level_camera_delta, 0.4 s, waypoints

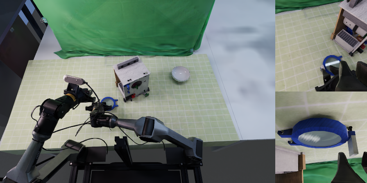R -225 869 404, -16 70 69, -99 -13 -9, 28. L -229 649 365, 25 69 68, 95 -3 -31, 18. Camera 934, 0 87 49, 100 0 0

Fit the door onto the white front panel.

R492514511501499501501 L500500500500500500499
